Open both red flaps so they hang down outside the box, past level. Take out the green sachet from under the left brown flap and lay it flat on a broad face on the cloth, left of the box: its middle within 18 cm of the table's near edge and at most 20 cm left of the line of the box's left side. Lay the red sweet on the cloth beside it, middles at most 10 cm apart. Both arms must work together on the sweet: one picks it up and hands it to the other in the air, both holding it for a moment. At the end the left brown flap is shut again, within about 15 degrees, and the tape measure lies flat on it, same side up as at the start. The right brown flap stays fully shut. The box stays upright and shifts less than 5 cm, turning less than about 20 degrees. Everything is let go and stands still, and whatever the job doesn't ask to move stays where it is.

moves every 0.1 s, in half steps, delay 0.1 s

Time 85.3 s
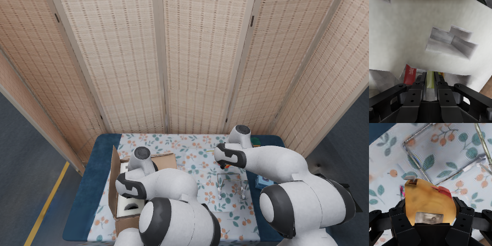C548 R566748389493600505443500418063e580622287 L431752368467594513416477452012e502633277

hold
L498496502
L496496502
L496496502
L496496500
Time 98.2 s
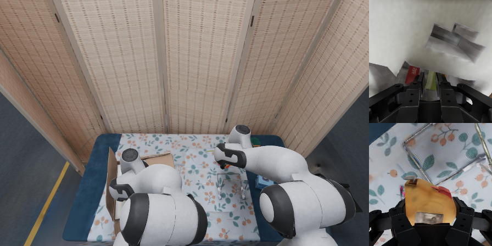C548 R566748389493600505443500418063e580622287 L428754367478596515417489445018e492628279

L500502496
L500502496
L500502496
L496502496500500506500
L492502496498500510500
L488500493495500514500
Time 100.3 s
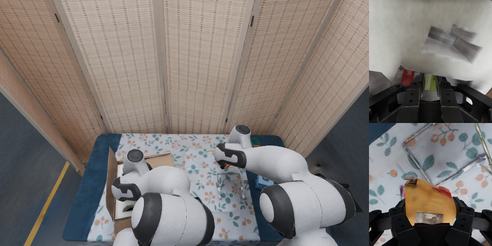C548 R566748389493600505443500418063e580622287 L426754366470594513418482445018e498631280

L496498498
L496498498
hold
hold
hold
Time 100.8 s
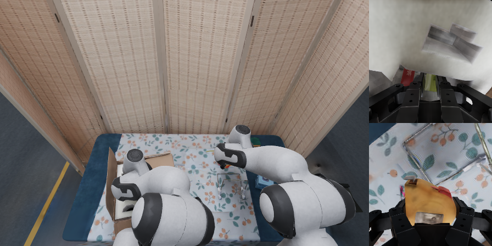C548 R566748389493600505443500418063e580622287 L426754366470595513418482445018e498632280

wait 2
L496496500500500504500
L496494500500502508500
L494492500499500512500
L494488502501500516500
L496486502501500518500
L496486502501500518500
L496486500501500518500
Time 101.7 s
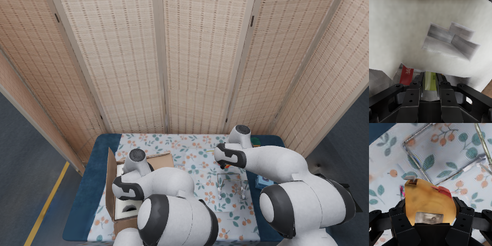C548 R566748389493600505443500418063e580622287 L425753366466593512420477445018e502634279

L494486498501498518500
L496490498501500514500
L496494498502500510500
L496498498500500508500
L496500496
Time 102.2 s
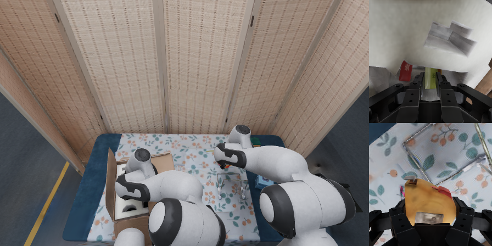C548 R566748389493600505443500418063e580622287 L425751366459591512421472445018e507637277

L498500496
L498500498
hold
hold
hold
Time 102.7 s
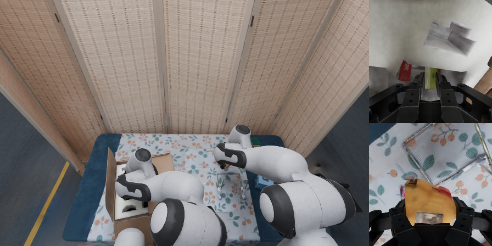C548 R566748389493600505443500418063e580622287 L425751366458590512422471445018e508638277

hold
hold
hold
hold
hold
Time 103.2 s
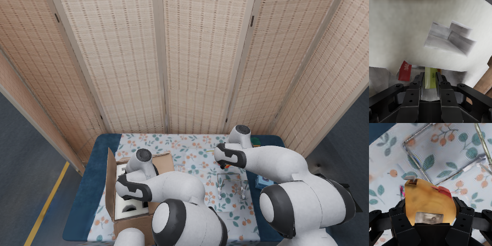C548 R566748389493600505443500418063e580622287 L425751366457590512422470445018e509639277

hold
L500498496500498498500
L500496494498496496500
L500492490494492494500
L503490488490490492500
L505486488488490489500
L506486490487490487500
L508484490485490487500
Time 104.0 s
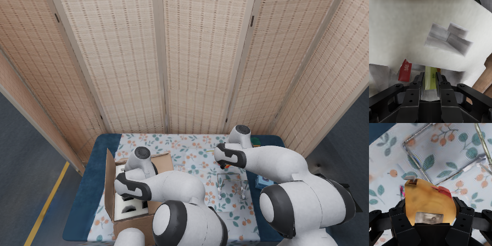C548 R566748389493600505443500418063e580622287 L424750364459591506424470442018e509639277

L510486490485492487500
L512486493483492487500
L512486493483492487500
L510490498488496489500
L508492504492498490500
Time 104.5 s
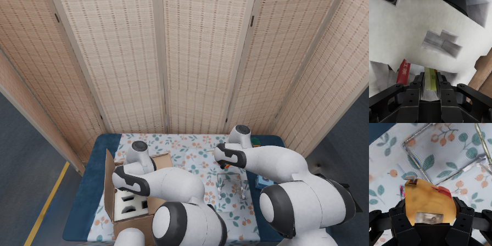C548 R566748389493600505443500418063e580622287 L425748361464593496426468441018e509639277

L508494506496500492500
L508496508496500494500
L508496508498500494500
L508496508498500494500
L508498508498500494500
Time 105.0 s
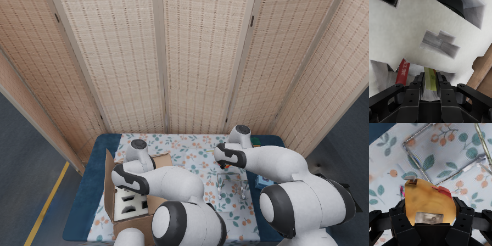C548 R566748389493600505443500418063e580622287 L425748360465593493426468441018e508639277

L508498508
L508500508
L510500508
L510502506
L510504504
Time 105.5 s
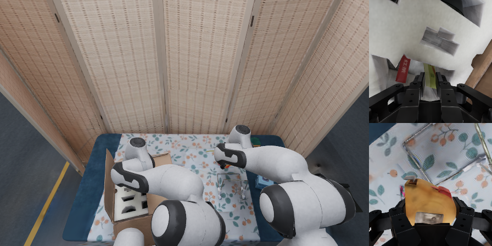C548 R566748389493600505443500418063e580622287 L425747361466594492426468441018e508638278

L510504502
L508504500
L506504500
hold
hold
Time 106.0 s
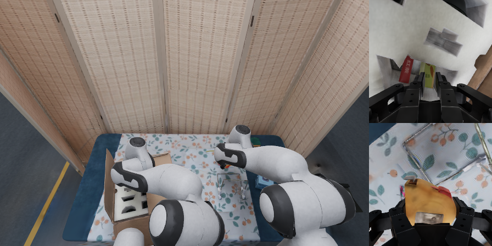C548 R566748389493600505443500418063e580622287 L426747362467594493425470441018e507638278

hold
hold
L502508506512506497500
L501516512522510491500
L503526514529512487500
L502532508531512483500
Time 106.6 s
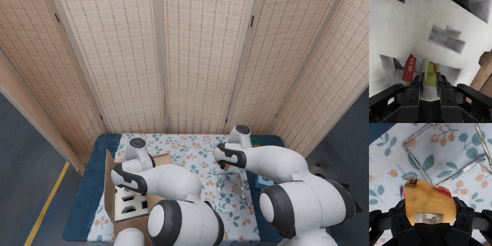C548 R566748389493600505443500418063e580622287 L426748364468595498423473443018e505636278

L502534502529508483500
L502532500525506485500
L502524500519502489500
L502520500512500493500
L500518500510498496500
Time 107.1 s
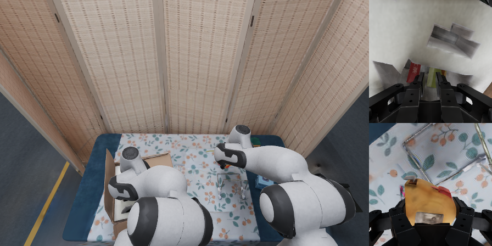C548 R566748389493600505443500418063e580622287 L427752365476596511418486445018e496630278

L492516500506498504500
L484514497501500512500
L480510495499500518500
L478508495497500522500
L482506495499500520500
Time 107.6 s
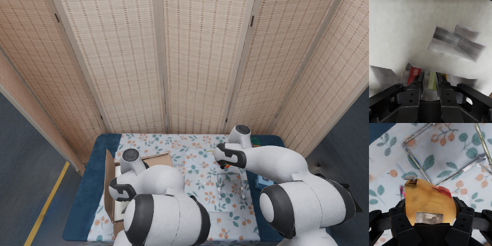C548 R566748389493600505443500418063e580622287 L426754365475596512418485445018e495629279

L484504495499500516500
L488504495501498512500
L490506496502496508500
L492506496502496506500
L492506496502496506500
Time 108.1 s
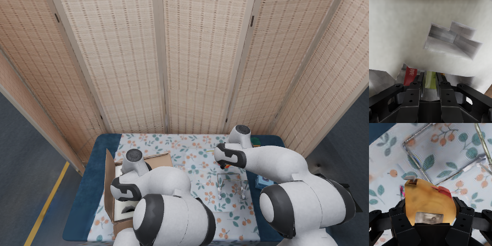C548 R566748389493600505443500418063e580622287 L425754365470595512418480447018e499632279

L492506496502496506500
L494506496502496506500
L494504496502496504500
L494504496502496504500
L496506496502496504500
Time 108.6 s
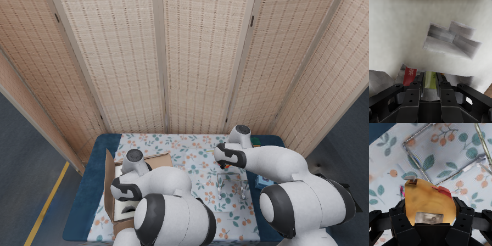C548 R566748389493600505443500418063e580622287 L425754365469594512418480447018e499632279

L496506496502496504500
L500506496504494496500
L504506498504494490500
L504506498504494490500
L504506498504494490500
L500504498504496496500
L496504496502498502500
L494502496
L494502496
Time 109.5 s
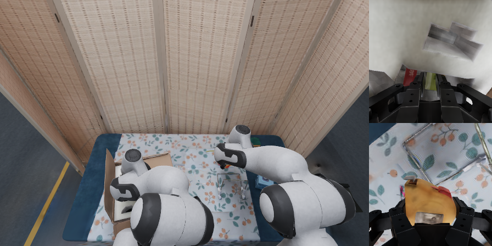C548 R566748389493600505443500418063e580622287 L425754365471595512418482446018e498631280

L496502496
L496502496
L496502496
L496502496
L496502496
L496502496
L494502496502496504500
L492500496502496506500
L492498496504494508500
L490496498506494510500
L490494498507492512500
L492492498509490512500
L492492496508490510500
L494492496508490508500
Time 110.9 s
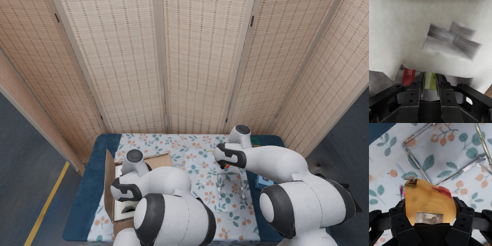C548 R566748389493600505443500418063e580622287 L424754365468594512419479445018e499632279

L494494498506492506500
L494494498506494506500
L496496498506494504500
L496496498506494504500
L496496498506494504500
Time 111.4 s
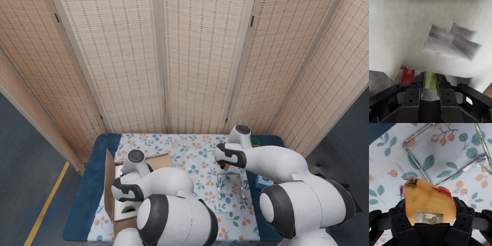C548 R566748389493600505443500418063e580622287 L424754365466593513420479444018e501633279

L496496496504496504500
L496498496
L496500498
hold
hold
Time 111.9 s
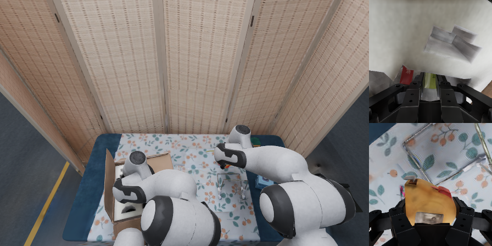C548 R566748389493600505443500418063e580622287 L424753364464592514422478442018e503634278

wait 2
L498498500
L498496500
L496494500500498500500
L496492500
L496492500
L496492500
L496492500
L496492500
L498492500
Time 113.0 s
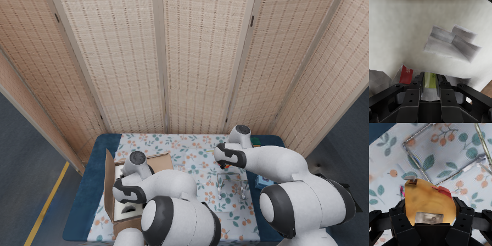C548 R566748389493600505443500418063e580622287 L424753365464592514422478441018e503634278

L500496498
L504500498
L504502496
L504502498
L504502498
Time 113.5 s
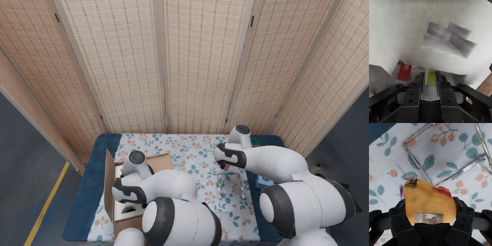C548 R566748389493600505443500418063e580622287 L423752364463592514422478441018e504635278

L504502500
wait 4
L506502502498502494500
L510504502498506490500
L510508502497506488500
L510512504497508486500
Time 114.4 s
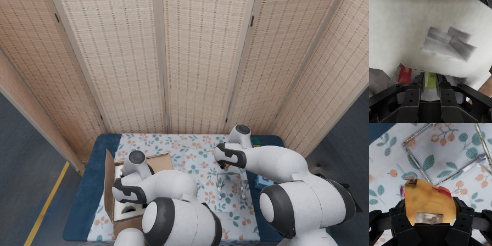C548 R566748389493600505443500418063e580622287 L424752364464592513422478441018e503634277

L506514504496508490500
L500512506496510494500
L494510506496508500500
L490508506496508504500
L492506508496506504500
